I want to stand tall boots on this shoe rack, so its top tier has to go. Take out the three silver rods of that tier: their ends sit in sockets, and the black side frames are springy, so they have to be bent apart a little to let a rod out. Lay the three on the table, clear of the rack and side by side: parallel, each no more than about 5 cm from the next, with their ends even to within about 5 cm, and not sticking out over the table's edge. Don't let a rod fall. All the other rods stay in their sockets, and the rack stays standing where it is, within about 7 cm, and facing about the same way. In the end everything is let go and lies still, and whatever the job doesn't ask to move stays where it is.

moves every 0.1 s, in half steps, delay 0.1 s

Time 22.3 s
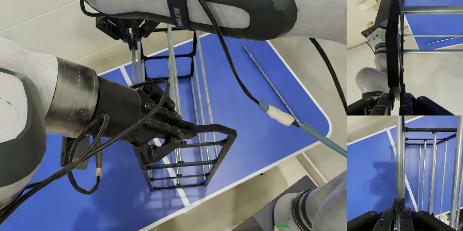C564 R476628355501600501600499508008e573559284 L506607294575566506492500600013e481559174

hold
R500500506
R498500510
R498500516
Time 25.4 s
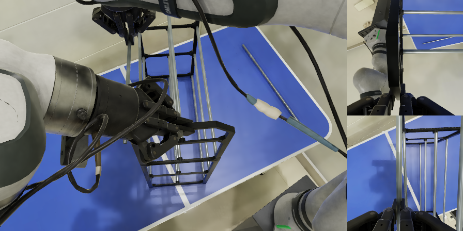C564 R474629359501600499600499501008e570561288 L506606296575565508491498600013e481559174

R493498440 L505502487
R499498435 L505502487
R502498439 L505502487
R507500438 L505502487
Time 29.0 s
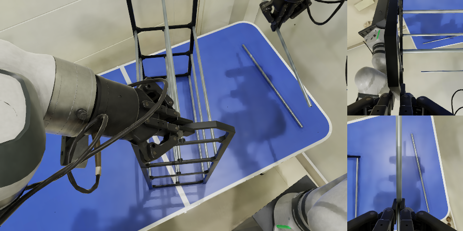C564 R571654389502600501598498520008e596556275 L506607295575565508491498600013e481559174

R522668521498474506492 L505502487
R517670517498478506492 L504502489
R508670512497482507492 L504502489
R503670508497486507492 L505502487
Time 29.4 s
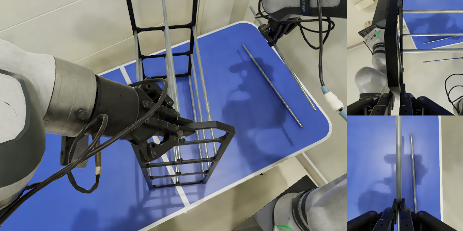C564 R577678395504600501594496535008e590558289 L506607295575565508491498600013e481559174

R499662504497490507492 L505502487
R496654500497494507492 L505502487
R493638495498498506492 L504502489
R488626493500500506492 L504502489
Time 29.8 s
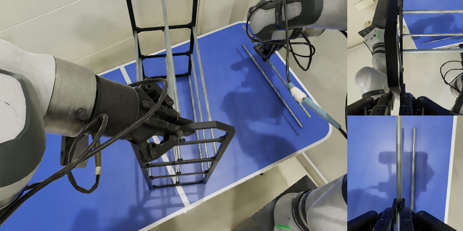C564 R580703398503600501591497542008e582564304 L506607295575565508491498600013e481559174

R484608492500504506492 L505502487
R482596491500506506492 L505502487
R482578491500506506492 L505502487
R481566493499506508492 L505502487
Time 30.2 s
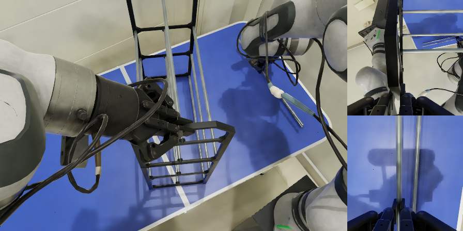C564 R580720398504600500590497544008e577571315 L506607295575565508491498600013e481559174

R481550493499506508492 L505502487
R483536493502508507492 L504502489
R484520492502508507492 L504502489
R483508489502508507492 L504502489
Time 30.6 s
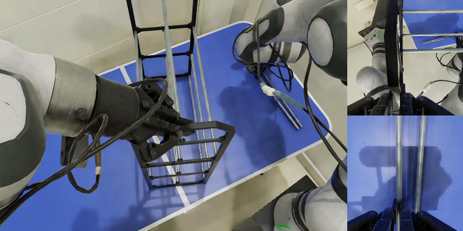C564 R580728398504600500589497545008e575576321 L506607295575565508491498600013e481559174

R500500500500500500492 L505502487
R500500500 L505502487
L505502487
R497500492 L505502487
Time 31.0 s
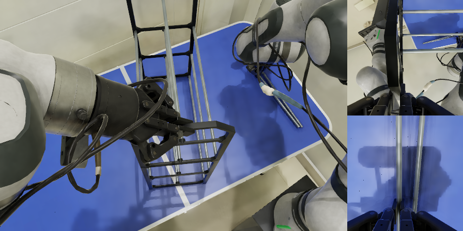C564 R581729400504600501589496546008e575577322 L506607295575565508491498600013e481559174

R496500488 L504502489
R497500486 L504502489
R495500485 L504502489
R496496483 L504502489
R495490481499506504492 L504502489
R492490476499508504492 L504502489
R490488470498510506492 L504502489
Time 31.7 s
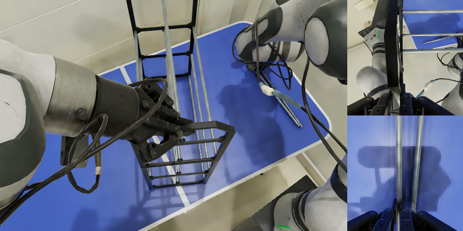C564 R581729401504600501589496546008e575577322 L506607295575565508491498600013e481559174

R487490467497512507492 L504502489
R486492464496514509492 L505502487
R484494468498512510492 L505502487
R486496471497510507492 L504502489
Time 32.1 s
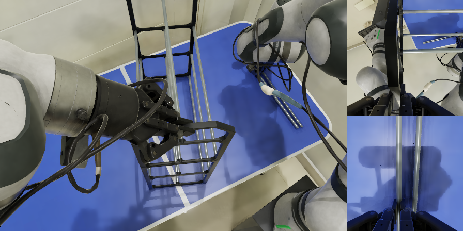C564 R581729399503600500590497543008e575576321 L506607295575565508491498600013e481559174

R484496475497506507492 L504502489
R486496475498506506492 L504502489
R486496475498506506492 L504502489
R486496475498506506492 L504502489
R486496475498506506492 L504502489
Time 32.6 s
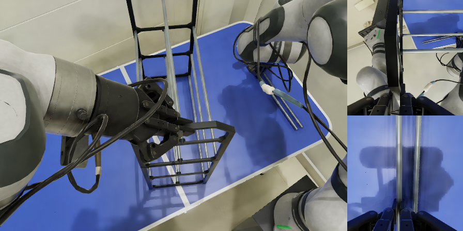C564 R581729399502600500591498542008e576576321 L506607295575565508491498600013e481559174

R487496478498504506492 L504502489
R488496482 L504502489
R490496487 L504502489
R491496490 L504502489
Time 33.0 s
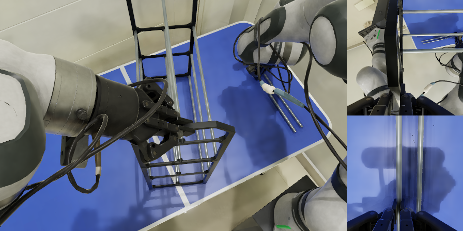C564 R580729397501600500591499541008e576576321 L506607295575565508491498600013e481559174

R493496495 L504502489
R496496499 L504502489
R497496501 L504502489
R499496502 L504502489
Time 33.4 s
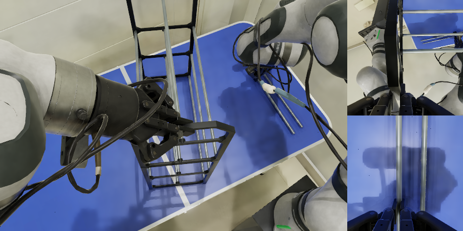C564 R579729396500600499592500540008e576575320 L506607295575565508491498600013e481559174

R500496504 L504502489
R500496504 L504502489
R500496504 L504502489
R500496504 L504502489
R500496504 L504502489
R502496505 L504502489
R502498505 L504502489
R501498503 L504502489
L504502489
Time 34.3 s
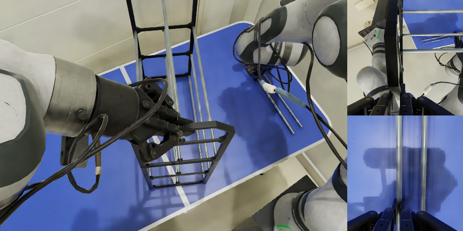C564 R579728396500600499592500540008e576575320 L506607295575565508491498600013e481559174

L504502489
L504502489
R501500498500498500514 L504502489
R498500495500498500514 L504502489
R498500495500500500514 L504502489
R498498495500500500505 L504502489
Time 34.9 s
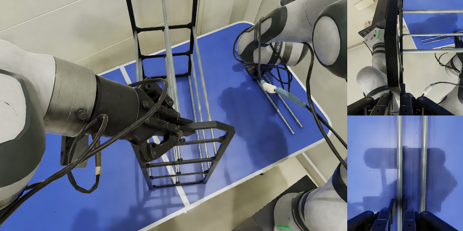C564 R579728396500600499591501540022e577575320 L506607295575565508491498600013e481559174

R498482495 L504502489
R500466496 L504502489
R500438496 L504502489
R502416494 L504502489
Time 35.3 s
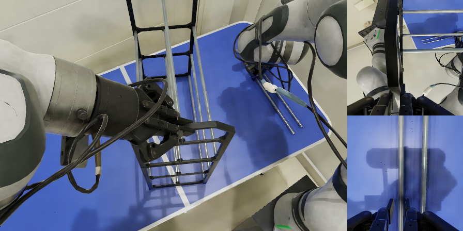C564 R578726396499600499591502540022e577573318 L506607295575565508491498600013e481559174

R502386490 L504502489
R498368482501502496500 L504502489
R486350469501508496505 L504502489
R477342455501510496505 L504502489
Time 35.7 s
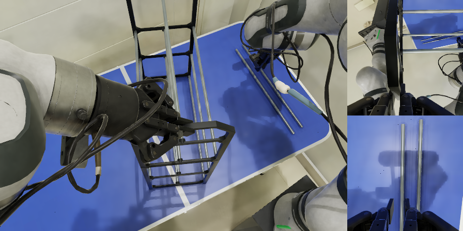C564 R578710397498600499591502541023e581567309 L506607295575565508491498600013e481559174

R470338445501512496508 L504502489
R467338442501514496500 L504502489
R467342440502514494507 L504502489
R469344443502514494500 L504502489
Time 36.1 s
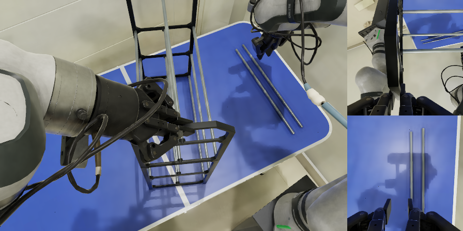C564 R573685392498600499593503537031e588559291 L506607295575565508491498600013e481559174

R467346446502514494507 L504502489
R468348451502516494500 L504502489
R467346459502516494508 L504502489
R467346464503516493500 L504502489
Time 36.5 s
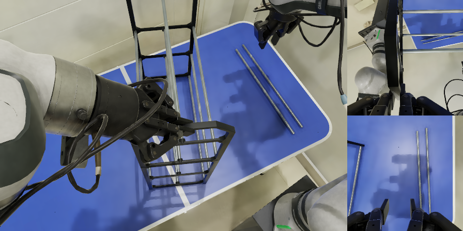C564 R567658382497600498595504531039e597556273 L506607295575565508491498600013e481559174

R465348467503516493507 L504502489
R462350470504516491500 L504502489
R453354471504516491507 L504502489
R444360472504518491500 L504502489
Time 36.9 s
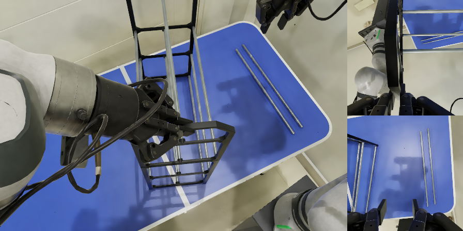C564 R561636376496600498596504527047e601557264 L506607295575565508491498600013e481559174

R425372473503518493506 L504502489
R407382475501518492500 L504502489
R381404475500518494500 L504502489
R361422476500520496500 L504502489
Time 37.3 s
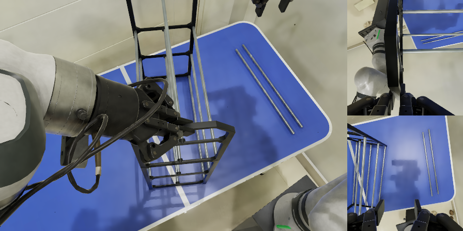C564 R551615368498600500598502522053e601557261 L506607295575565508491498600013e481559174

R344454482499518497500 L504502489
R333480489497518497500 L504502489
R327502493497518497500 L504502489
R324512496495518496500 L504502489
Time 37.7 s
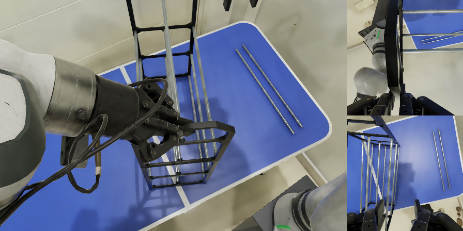C564 R529606361498600501599501517053e597556264 L506607295575565508491498600013e481559174

R332528497497516497500 L504502489
R337540499497516497500 L504502489
R369566505498514499500 L504502489
R392586512500514500500 L504502489
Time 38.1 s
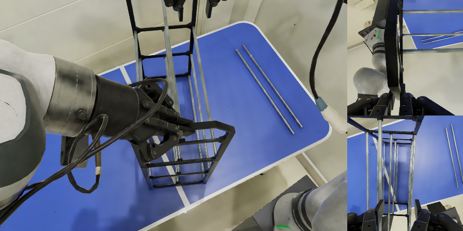C564 R507608356500600500599500513053e589556271 L506607295575565508491498600013e481559174

R428596519500512500500 L504502489
R452598520501510503500 L504502489
R469588518501510503500 L504502489
R478576513501510503500 L504502489
